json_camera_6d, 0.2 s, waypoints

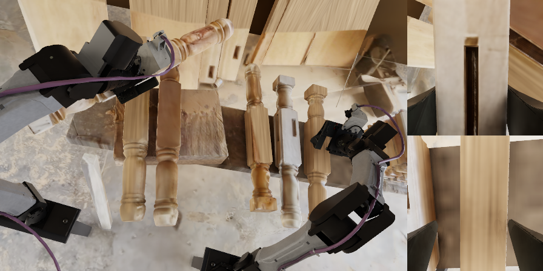R 433 23 922, -7 -33 94, 96 24 16, 87. L -189 -153 638, 18 -34 92, 45 86 23, 67. Camera 850, 21 -39 -90
{"right": {"position": [0.433, 0.023, 0.922], "rotation": [0.277, -0.913, -0.299, 0.958, 0.239, 0.159], "gripper": 0.087}, "left": {"position": [-0.189, -0.153, 0.638], "rotation": [0.875, -0.373, -0.309, 0.449, 0.863, 0.230], "gripper": 0.067}}

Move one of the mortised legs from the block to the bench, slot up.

{"right": {"position": [0.446, 0.016, 0.919], "rotation": [0.278, -0.904, -0.326, 0.960, 0.250, 0.126], "gripper": 0.087}, "left": {"position": [-0.216, -0.173, 0.658], "rotation": [0.749, -0.623, -0.224, 0.662, 0.697, 0.277], "gripper": 0.026}}
